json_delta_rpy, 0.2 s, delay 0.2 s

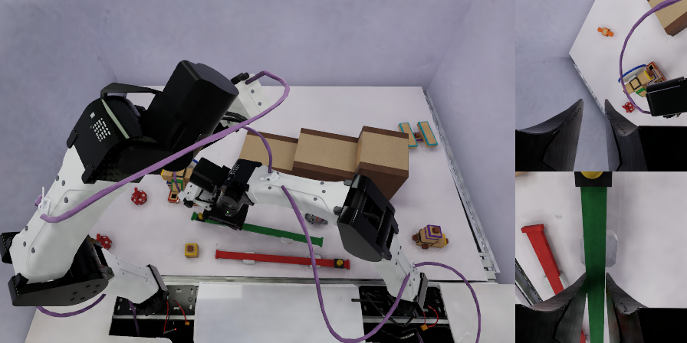R 184 114 61, 1 30 -95, 97 -23 -6, 17. L 246 157 411, 82 -9 -57, -53 -50 -68, 22. Camera -110 32 836, 51 2 -86, 1 -100 -2

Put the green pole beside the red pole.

{"right": {"position": {"x": -0.4, "y": 1.0, "z": -5.9}, "rotation": {"roll": -0.1, "pitch": -0.6, "yaw": 1.0}, "grip": 0.00}, "left": {"position": {"x": 0.3, "y": 0.5, "z": -0.4}}}
